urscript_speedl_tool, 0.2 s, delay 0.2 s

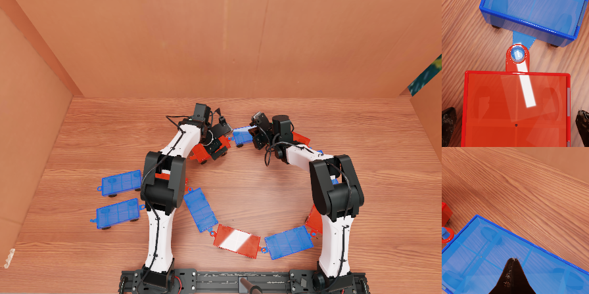R 110 831 528, -57 54 62, 74 0 68, 0. L -27 852 481, 41 88 24, 50 0 -86, 97. Camera 890, -2 88 48, 100 2 0

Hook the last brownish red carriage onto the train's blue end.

speedl(in_tool([0.125, 0.006, -0.063, -0.04, 0.12, -0.06]), a=5) # right
rq_move(255) # right
speedl(in_tool([0.031, -0.006, -0.107, 0.03, 0.00, 0.05]), a=5) # left
rq_move(0) # left
